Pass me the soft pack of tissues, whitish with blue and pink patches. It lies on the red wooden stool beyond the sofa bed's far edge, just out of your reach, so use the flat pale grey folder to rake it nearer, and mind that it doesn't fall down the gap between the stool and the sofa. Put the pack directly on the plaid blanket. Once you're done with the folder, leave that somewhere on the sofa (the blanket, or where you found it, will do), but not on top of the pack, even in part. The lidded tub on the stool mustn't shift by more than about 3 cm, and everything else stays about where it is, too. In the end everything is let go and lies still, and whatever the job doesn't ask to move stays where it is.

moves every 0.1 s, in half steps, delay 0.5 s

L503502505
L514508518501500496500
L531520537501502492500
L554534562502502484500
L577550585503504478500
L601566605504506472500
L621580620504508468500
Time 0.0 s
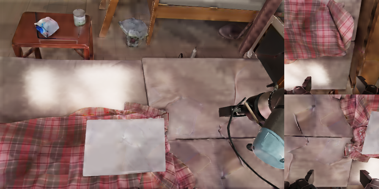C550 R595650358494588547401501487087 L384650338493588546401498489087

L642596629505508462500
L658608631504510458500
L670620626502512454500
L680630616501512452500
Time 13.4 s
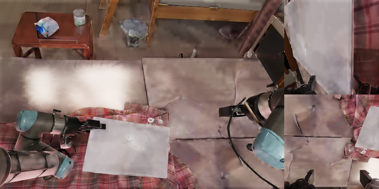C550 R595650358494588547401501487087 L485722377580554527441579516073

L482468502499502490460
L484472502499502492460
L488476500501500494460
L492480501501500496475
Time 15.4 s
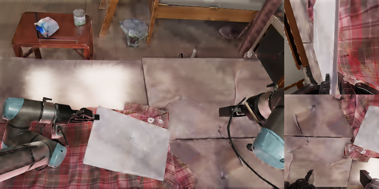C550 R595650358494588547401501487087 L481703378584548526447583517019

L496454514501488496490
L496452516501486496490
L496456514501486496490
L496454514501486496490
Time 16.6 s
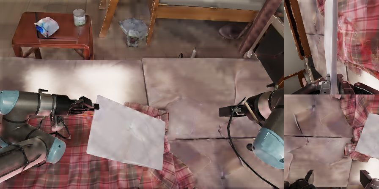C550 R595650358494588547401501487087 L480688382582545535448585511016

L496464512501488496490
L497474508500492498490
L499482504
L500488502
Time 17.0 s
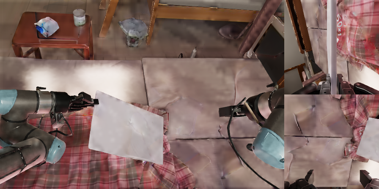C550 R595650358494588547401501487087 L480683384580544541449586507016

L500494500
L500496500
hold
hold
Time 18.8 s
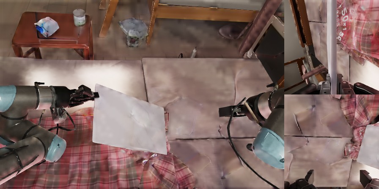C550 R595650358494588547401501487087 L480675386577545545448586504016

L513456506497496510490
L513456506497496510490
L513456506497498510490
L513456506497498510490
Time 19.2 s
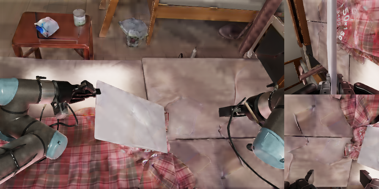C550 R595650358494588547401501487087 L482670387575548545445583502016

L514454504497498510490
L514456504497498510490
L514456504497496510490
L513456506497496510490
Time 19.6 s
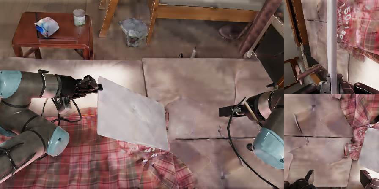C550 R595650358494588547401501487087 L483665387572552546442581500016

L513454506497496510490
L513454506497496510490
L513456506497496510490
L511458512496496512490
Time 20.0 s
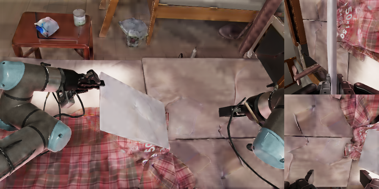C550 R595650358494588547401501487087 L485661388570555546439579498016

L506460517496496512490
L503460523496496512490
L500460526496496512490
L501470522497496510490
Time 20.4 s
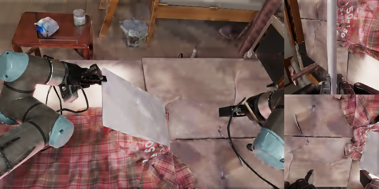C550 R595650358494588547401501487087 L487654389567559546435576496016

L498478528497496510490
L493482533497494510490
L491484537497494510490
L486484542497494510490
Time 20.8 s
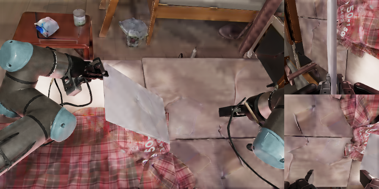C550 R595650358494588547401501487087 L487650390563562546432573494016

L484486544497494510490
L486488542499494510490
L484490542499494510490
L484490542499494510490
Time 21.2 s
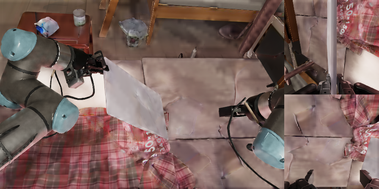C550 R595650358494588547401501487087 L487646394560565547429570492016

L482490544499494510490
L482490546497494510490
L481492548497494510490
L481492548497494510490
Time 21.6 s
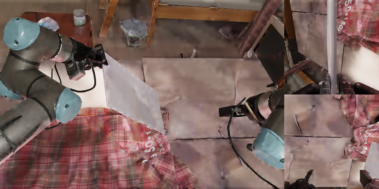C550 R595650358494588547401501487087 L485644399556568547427568489016

L484494542499496508490
L484494540499496508490
L484494542499496510490
L482494544499494510490
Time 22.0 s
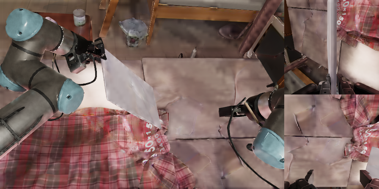C550 R595650358494588547401501487087 L483642404552570548425565487016

L482492546497494510490
L482492546497494510490
L482492546497494510490
L482494540499496508490
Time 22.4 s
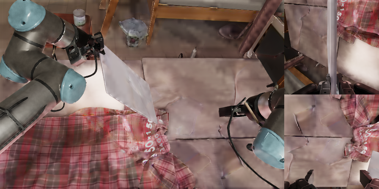C550 R595650358494588547401501487087 L482641409549572549423562485016

L482496540499496508490
L482496542499494508490
L482496544499494508490
L480496546497494510490
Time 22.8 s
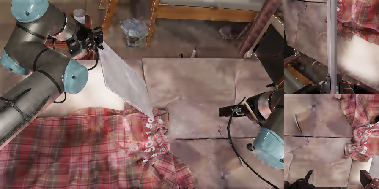C550 R595650358494588547401501487087 L480640414545575549421559483016

L479496548497494510490
L479496548497494510490
L482498540499496508490
L483502538499496508490
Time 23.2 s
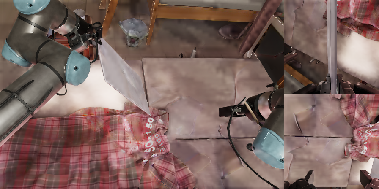C550 R595650358494588547401501487087 L478639418542576550420557481016

L480506540499496506490
L478510541499496506490
L476512543497496506490
L476512545497494506490
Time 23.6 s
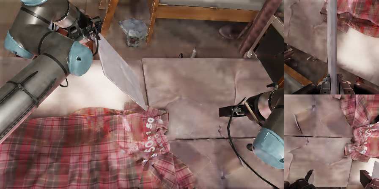C550 R595650358494588547401501487087 L476637423538578550418553479016

L476512545497494506490
L481510536497496506490
L481514536499496506490
L479516535499496506490
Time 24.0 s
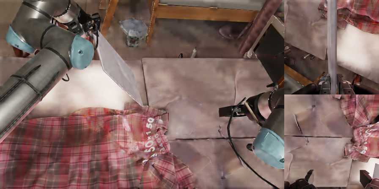C550 R595650358494588547401501487087 L473638429535579550417551477016

L477520537499496504490
L476522539497496504490
L474522541
L474522541497496504490
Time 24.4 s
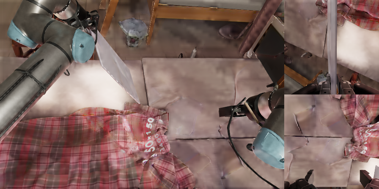C550 R595650358494588547401501487087 L470638433532580550417549475016

L479520535
L479520535497496504490
L479522535
L477522537499496506490
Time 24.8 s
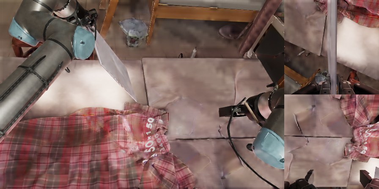C550 R595650358494588547401501487087 L468640437530581551416548473016

L474524539499496506490
L474524541499496506490
L474524541497496504490
L477522535
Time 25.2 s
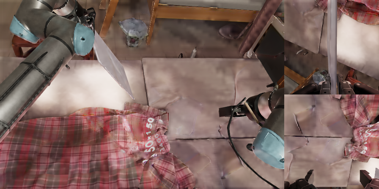C550 R595650358494588547401501487087 L465642442528582550416546472016

L477522535497496504490
L477522535
L477522537
L474522541497496504490
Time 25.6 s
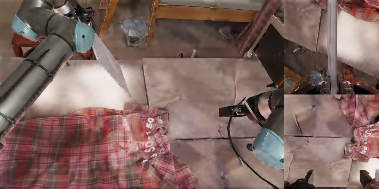C550 R595650358494588547401501487087 L463644446526582551416545470016

L474524541497496504490
L474524541497496506490
L477522535
L477522535
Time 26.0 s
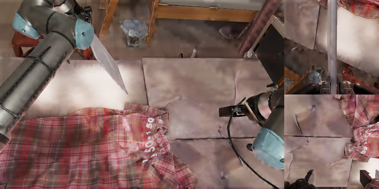C550 R595650358494588547401501487087 L460646450524583550416544469016

L477522535499496504490
L477524537
L474524539499496504490
L474526541497496504490
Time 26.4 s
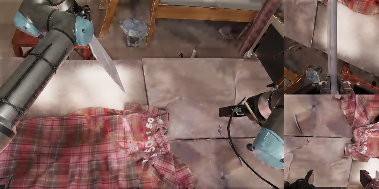C550 R595650358494588547401501487087 L457648455522584550415542467016

L474526541497496506490
L479522533
L480524531
L480528530497496504490
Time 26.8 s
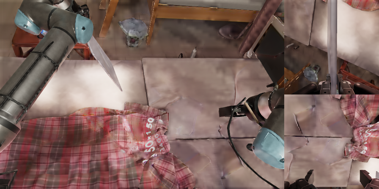C550 R595650358494588547401501487087 L455650459520584550415541466016

L478532531
L477534533497496504490
L478534531497496504490
L482534528
